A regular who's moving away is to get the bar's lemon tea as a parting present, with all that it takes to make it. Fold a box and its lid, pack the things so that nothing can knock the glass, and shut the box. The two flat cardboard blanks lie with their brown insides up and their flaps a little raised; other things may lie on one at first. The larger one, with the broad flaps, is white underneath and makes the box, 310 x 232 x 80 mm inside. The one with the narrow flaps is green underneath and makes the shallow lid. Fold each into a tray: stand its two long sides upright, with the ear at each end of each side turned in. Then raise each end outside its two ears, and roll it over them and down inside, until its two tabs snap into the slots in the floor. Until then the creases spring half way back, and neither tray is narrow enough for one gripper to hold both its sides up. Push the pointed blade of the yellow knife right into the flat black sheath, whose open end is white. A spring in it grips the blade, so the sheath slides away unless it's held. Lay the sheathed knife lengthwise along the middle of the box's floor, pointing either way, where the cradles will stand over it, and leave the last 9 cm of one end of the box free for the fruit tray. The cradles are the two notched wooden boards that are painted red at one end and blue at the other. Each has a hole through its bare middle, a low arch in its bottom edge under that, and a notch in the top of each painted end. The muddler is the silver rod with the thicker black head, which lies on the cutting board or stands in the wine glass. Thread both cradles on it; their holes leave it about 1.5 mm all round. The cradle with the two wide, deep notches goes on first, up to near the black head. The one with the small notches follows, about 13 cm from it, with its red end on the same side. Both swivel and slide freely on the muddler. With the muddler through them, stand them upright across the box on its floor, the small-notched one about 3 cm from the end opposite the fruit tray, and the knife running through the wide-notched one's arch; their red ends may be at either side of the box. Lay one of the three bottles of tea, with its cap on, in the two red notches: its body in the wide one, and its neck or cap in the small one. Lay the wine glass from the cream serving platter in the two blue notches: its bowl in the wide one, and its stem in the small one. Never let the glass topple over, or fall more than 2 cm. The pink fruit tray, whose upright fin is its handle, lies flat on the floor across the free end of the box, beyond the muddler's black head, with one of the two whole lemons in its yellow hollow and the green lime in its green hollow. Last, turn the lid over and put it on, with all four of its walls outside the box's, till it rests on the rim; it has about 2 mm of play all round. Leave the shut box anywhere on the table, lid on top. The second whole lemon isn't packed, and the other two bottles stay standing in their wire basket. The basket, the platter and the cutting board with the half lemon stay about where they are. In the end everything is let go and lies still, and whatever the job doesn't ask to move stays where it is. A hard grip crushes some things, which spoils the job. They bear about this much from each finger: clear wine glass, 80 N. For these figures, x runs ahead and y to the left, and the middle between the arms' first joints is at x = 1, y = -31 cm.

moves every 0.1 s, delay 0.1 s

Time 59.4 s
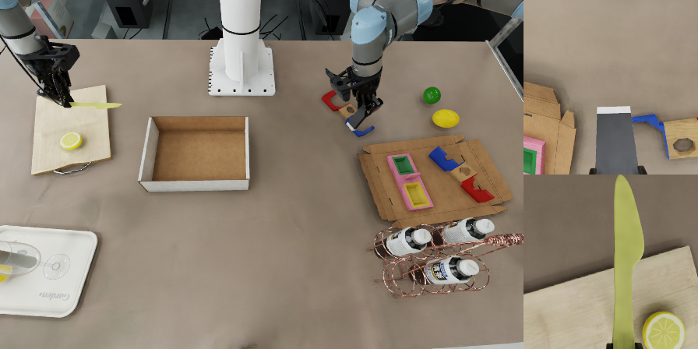C564 R353671389500598480501480402022 L587669391531595493465518592037

R588492438487499500490 L394500461481519523490
R588493438487499500490 L394499461483519524490
R588494438487498500490 L393499461484519525490
R588494438487498500490 L393499461485519525490
R587496438487498500490 L394499462485519526490
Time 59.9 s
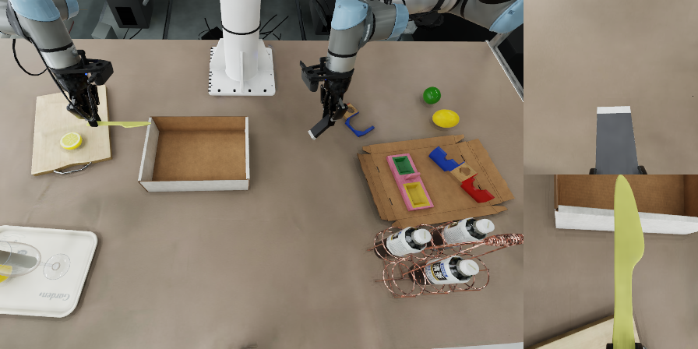C564 R380669370501594467502467406022 L555669379504596472478528593037

R585497442488499500490 L394499462486519526490
R583498445489499500490 L394499462486520526490
R577498460492499500490 L394499462487519527490
R572499473494500500490 L394498462488519527490
R561499488497500501490 L396498462490519528490
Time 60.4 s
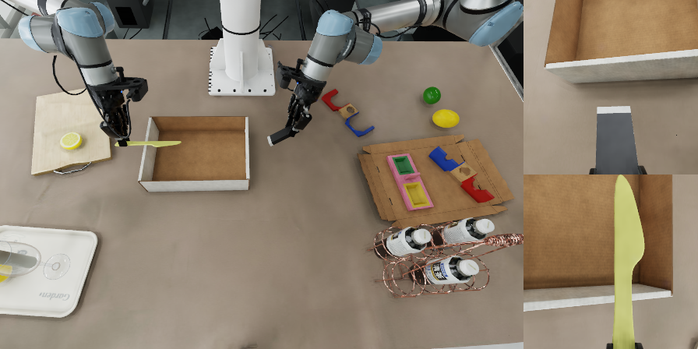C564 R405668353502590456503456410022 L523669368471588461488537592037

R553500499 L397497462491519528490
R537501503 L403497464492518526490
R524501505 L408497466492517525490
R511502504 L425497472494514520490
R501502503 L440497477495512517490
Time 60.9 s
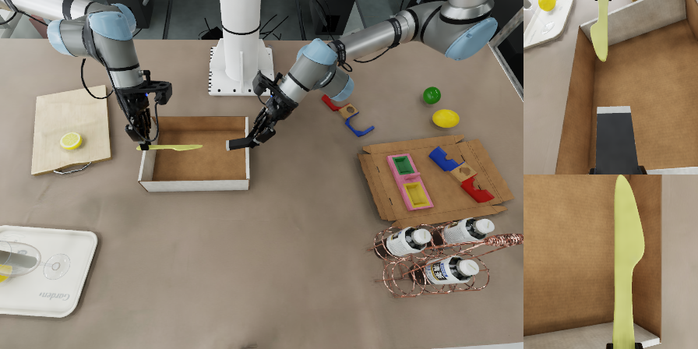C564 R419667351502589454504454411022 L492669357441572462494543590037

R498502502 L463497485497507510490
R497502501 L481498492498504505490
R497501501 L492499496499502502490
R498501501 L498499498
R498501501 L500499498
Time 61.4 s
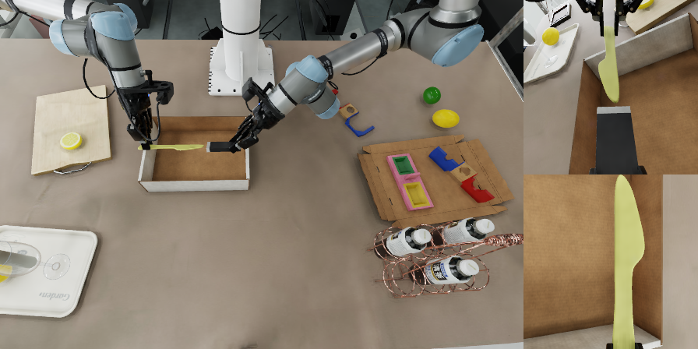C564 R420668351502589454504454411022 L481669353431564465497545589037

R498501501 L500499498
R498501501 L500499498
hold
hold
hold
hold
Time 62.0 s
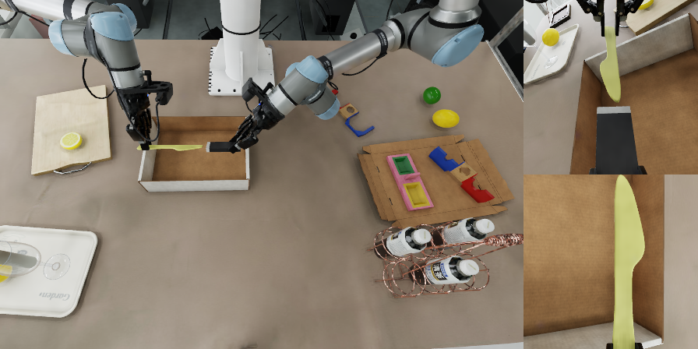C564 R419668352501589454504454411022 L481669353431564465497545589037

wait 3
R509500499501499500490
R518501497501497500490
R525501498
R527502499500499500490
R534502501
R540502502
R544501503
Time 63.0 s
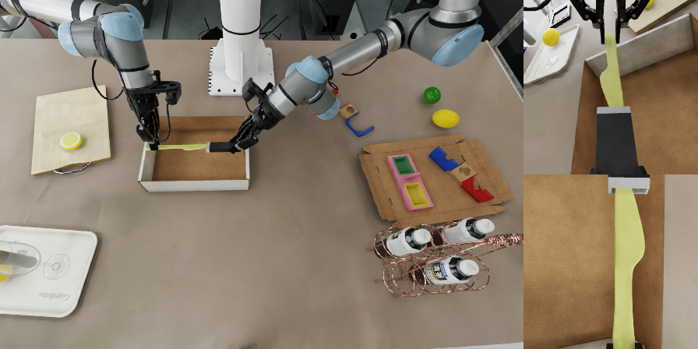C564 R427668351502589455505455411022 L481669353431564465497545589037

R547501503
R546501503
R544501502
R536501502
R529501501
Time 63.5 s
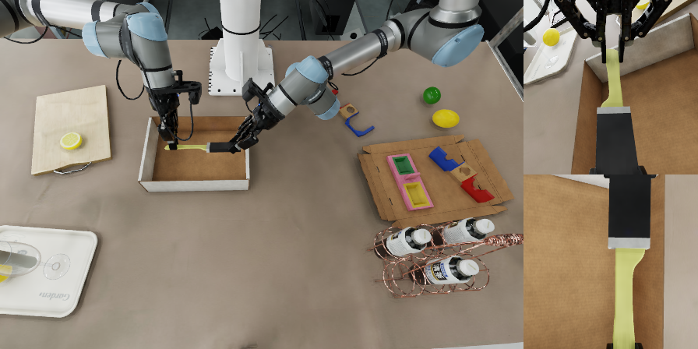C564 R440668352502589454505454411022 L481669353431564465497545589037

R518501501
R509501500
R504501500
hold
hold
